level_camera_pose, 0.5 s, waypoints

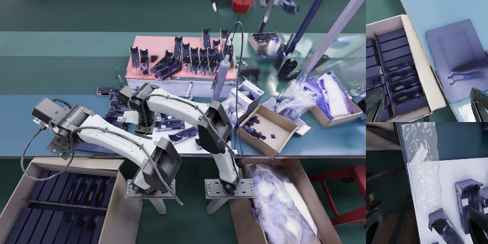R -145 694 400, -14 99 3, 9 -2 100, 98. L -387 594 308, -53 82 22, 40 0 92, 98. Camera 843, 1 84 54, 100 -1 0
R464673350486599503509498600098 L403648327447582522540500592098

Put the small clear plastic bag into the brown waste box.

R455684350488599499500501600098
